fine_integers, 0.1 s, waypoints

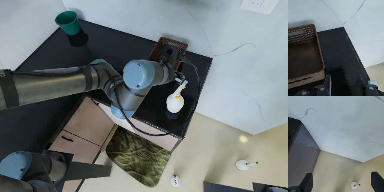R 379 -553 436, 47 -1 -88, 0 -100 1, 88. L 454 -44 237, 58 -39 -71, -55 -83 0, 42. Camera 62 -2 771, 44 13 -89, 14 -99 -7
37865,-55325,43649,30406,-42,7574,8759,45383,-4350,23668,26027,-7811,10641,4219

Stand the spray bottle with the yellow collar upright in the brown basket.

37866,-55325,43654,30406,-42,7575,8760,36478,-4596,26401,24620,-8296,11949,4186
